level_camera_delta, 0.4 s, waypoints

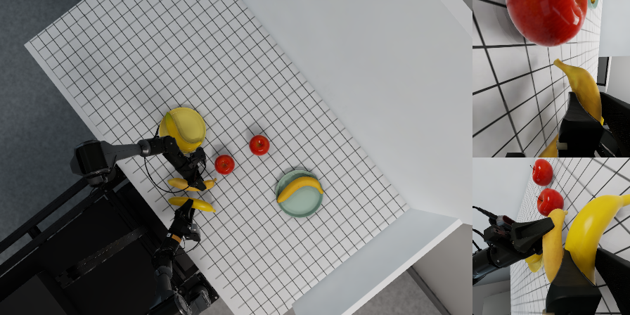R -168 1292 -124, 39 46 80, 8 85 -52, 38. L -128 1290 -51, 54 58 -62, 26 -81 -53, 32. Camera 1368, 0 100 4, 100 0 0

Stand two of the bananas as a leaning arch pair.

R500507506500499500485 L499506494496502498485
